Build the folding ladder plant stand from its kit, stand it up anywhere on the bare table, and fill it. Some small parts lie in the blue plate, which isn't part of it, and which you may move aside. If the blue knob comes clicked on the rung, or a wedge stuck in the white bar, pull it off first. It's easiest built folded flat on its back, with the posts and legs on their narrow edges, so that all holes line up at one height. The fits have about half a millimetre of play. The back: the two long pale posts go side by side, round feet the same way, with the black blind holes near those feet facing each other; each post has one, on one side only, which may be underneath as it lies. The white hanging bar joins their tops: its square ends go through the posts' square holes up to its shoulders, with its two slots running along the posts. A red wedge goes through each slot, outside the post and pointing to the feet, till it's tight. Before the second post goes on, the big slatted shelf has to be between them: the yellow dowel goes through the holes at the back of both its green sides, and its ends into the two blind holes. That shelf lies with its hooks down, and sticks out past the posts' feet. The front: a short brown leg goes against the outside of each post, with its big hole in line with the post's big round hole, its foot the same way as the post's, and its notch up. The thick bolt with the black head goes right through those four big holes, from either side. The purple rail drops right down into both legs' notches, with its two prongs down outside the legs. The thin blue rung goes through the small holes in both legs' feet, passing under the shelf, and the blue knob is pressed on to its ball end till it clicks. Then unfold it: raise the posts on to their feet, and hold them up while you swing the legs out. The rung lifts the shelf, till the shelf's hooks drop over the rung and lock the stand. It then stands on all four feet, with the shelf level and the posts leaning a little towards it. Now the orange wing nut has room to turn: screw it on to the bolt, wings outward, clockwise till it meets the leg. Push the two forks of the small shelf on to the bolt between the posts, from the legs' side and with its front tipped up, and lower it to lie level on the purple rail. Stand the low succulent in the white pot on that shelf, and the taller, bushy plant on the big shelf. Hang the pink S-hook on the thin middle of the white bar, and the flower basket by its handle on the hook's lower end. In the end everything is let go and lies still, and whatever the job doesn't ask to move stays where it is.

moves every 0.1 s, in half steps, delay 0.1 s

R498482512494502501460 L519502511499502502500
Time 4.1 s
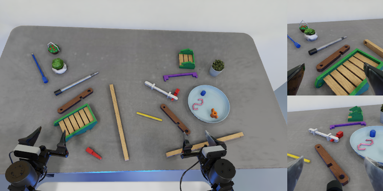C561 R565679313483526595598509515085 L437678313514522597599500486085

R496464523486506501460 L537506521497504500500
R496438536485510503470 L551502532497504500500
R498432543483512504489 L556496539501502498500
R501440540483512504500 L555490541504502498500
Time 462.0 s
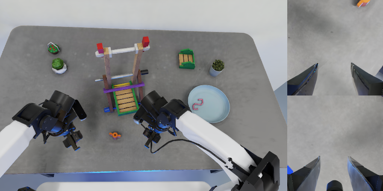C561 R528682313492599513554494584037 L455678310512598517554508416047

R574478499508522509500 L550522508495534509500
R555482499508516506500 L539516506496528507500
R540484499505512507500 L543520508496530507500
R534486500503510505500 L553522508497536510500
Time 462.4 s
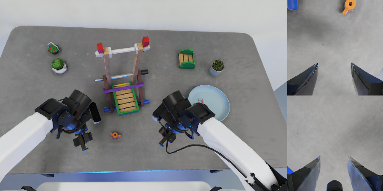C561 R541678314491598518565492576037 L463682312510599511536507407047

R523490498502506504500 L565528507494542510500
R508494496 L563528509493544512500
R498496496 L559526508493542512500
R498496496 L550524503494538510500
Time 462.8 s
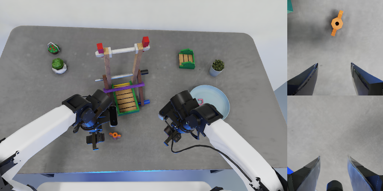C561 R545677314491598519568492573037 L475687314507600505511505401047

R497496497 L536518501495528509500
R498496499 L528516500495522509500
R500496497 L524516499496520507500
R498496496 L520514498495518506500
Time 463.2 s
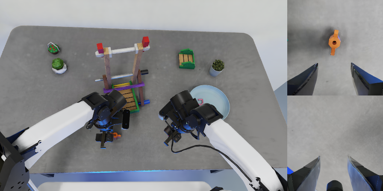C561 R545677314491598519568492573037 L483690315503600503494503400047

R497496497 L516512500495514506500
R497496497 L513510497496512505500
R498496499 L507508495496508505500
R498496499 L505506497498508506500
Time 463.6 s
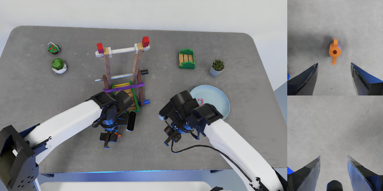C561 R545677314491598519568492573037 L486692316502600501485501401047

R497496497 L508508499498510506500
R498496499 L511510496496512505500
R498496499 L507510498496508505500
R497496497 L501506496496504505500
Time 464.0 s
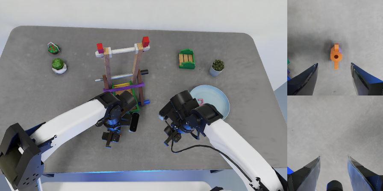C561 R545677314491598519568492573037 L488692316500600501480501402047

R498496499 L498504496
R498496499 L497504495
R498496499 L497506495
R497496497 L497506495
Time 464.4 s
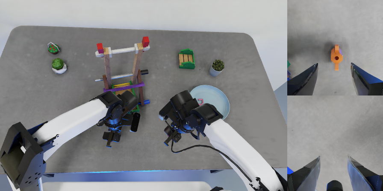C561 R545677314491598519567492573037 L489692317500600500479500402047

R497496497 L497504495
R498496499 L495506496
R498496499 L495506496
R498496499 L495504496
R498496499 L495504496
R498496499 L495506496
L495506496
L495504496
L495506496
L495504496
L495504496
L495506496
L495506496
L495506496
L495504496
L494522495
L494536495497502503500
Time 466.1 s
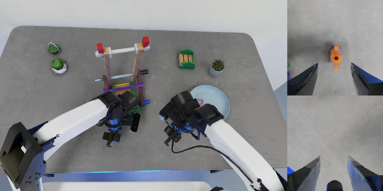C561 R544677314490598519567492573037 L489693316499600500479500402047

L494548495
L497548497499502502500
L498542499
L499536502
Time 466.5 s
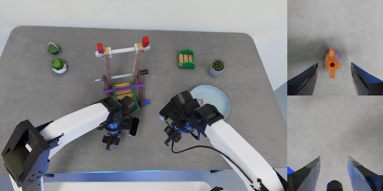C561 R544677314490598519567492573037 L488700315498600498478498402047

L499528502
L497526500
L498516499502502501493
L497510497500502503493
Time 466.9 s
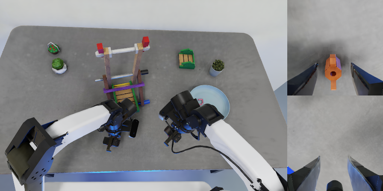C561 R544677314490598519567492573037 L488705315498600499478499402046

L498504499
L497504497
L498502499
L500502497
L500502497500500500460
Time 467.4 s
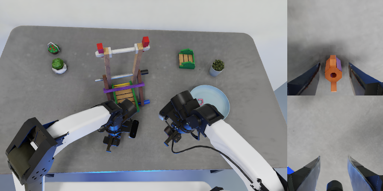C561 R544677314490598519567492573037 L488706316498600500477499403041

L500502497500500500460
L497502497499500502473
L497502497499500502480
L498502499499500502480
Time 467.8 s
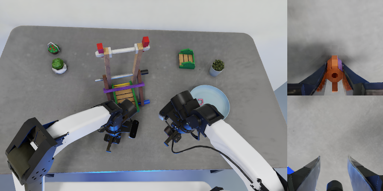C561 R544677314490598519567492573037 L488706315498600500477499403021

L498502499499500502480
L498486499
L498470499
L497456497
L495452493
L495470493
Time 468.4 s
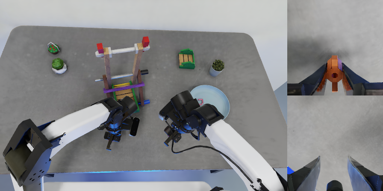C561 R544677314490598519567492573037 L488700316498600500477500403021

L495490493
L497500495
L498502496
L498502496
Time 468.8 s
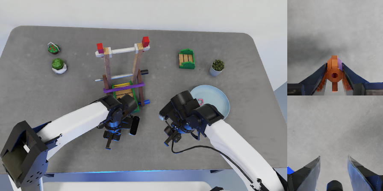C561 R544677314490598519567492573037 L488697316498600500477499403021

hold
hold
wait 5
R497498510507496498509 L496498505501494493490
R490496521512492495509 L492494509500490487490
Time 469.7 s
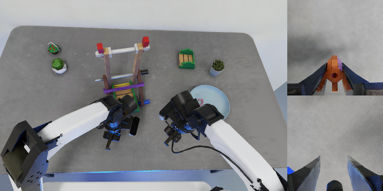C561 R544677314490598520567492574038 L488697315497600499477499403021

R484492541521484491506 L490490518499482476490
R479490556526478488500 L492488522500476469490
R477490564531476484500 L491488524501472464490
R475488568534474484500 L491486524501472462490
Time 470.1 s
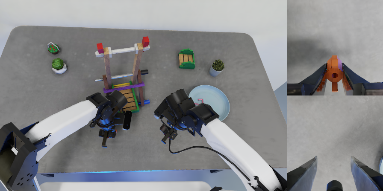C561 R541676320491595529558481579046 L484696318510599499490500401021

R476486569534474484500 L491484526502474460490
R475484570534474484500 L491482529502476460490
R473484569534474484500 L491482529503476459490
R472486568534474484500 L491482529503476459490
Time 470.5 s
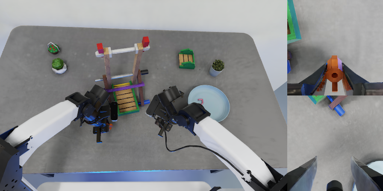C561 R537675331494588546542460582046 L481694322531595504508501400021

R472486568533474486500 L490480531505478457490
R472486568533472486500 L490478534505478457490
R472486568534472484500 L487476534506480455490
R473486569534474484500 L487474534506482455490
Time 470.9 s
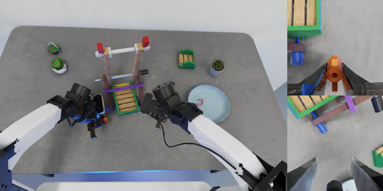C561 R532673342491578561523442578046 L478693327552585511523499403021

R473486569534474484500 L486472535509484455490
R472484568534474484500 L485470537509486455490
R472484568534474484500 L484470538510486454490
R473484566533474486500 L481468539512488455490
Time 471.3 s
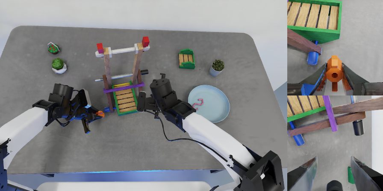C561 R527671354486566574504426567046 L474689333570568521534494406021

R474486562530476486500 L478468539513492453490
R474486556529476488500 L477466540516494453490
R478488545523482491500 L473466542517498454490
R483488536518486494500 L471462544519500456490
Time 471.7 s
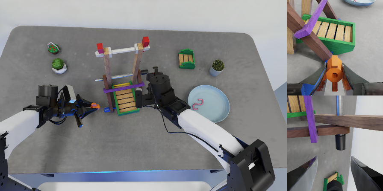C561 R523669364480554582488416553046 L470686340584546530539489409021

R489494519510492498500 L463460547522504455490
R494498510 L462458549525508458490
R498500506 L458456551527514468490
R499502504 L461454546528516476490
